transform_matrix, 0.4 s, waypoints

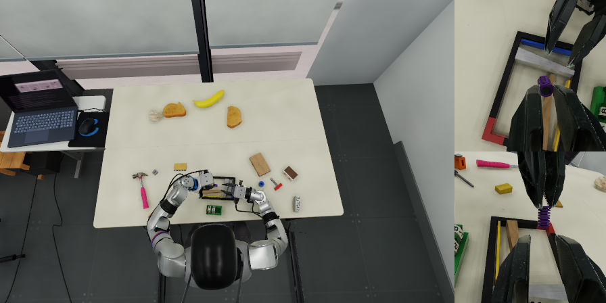R 270 -31 86, 32 93 -19, 93 -27 24, 22. L 283 17 102, 9 -69 -72, -99 -15 3, 12. Camera 68 -35 1104, 35 -2 -94, -7 -100 0
right matrix: -0.172 0.931 0.322 0.270 0.258 -0.273 0.927 -0.031 0.951 0.242 -0.193 0.086; gripper: 0.022
left matrix: 0.125 -0.988 0.086 0.283 -0.711 -0.150 -0.687 0.017 0.692 0.025 -0.721 0.102; gripper: 0.012

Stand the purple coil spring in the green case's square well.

right matrix: -0.049 0.933 0.357 0.216 0.272 -0.331 0.903 -0.059 0.961 0.142 -0.238 0.079; gripper: 0.045
left matrix: 0.118 -0.990 0.082 0.279 -0.727 -0.142 -0.672 0.016 0.677 0.020 -0.736 0.102; gripper: 0.000
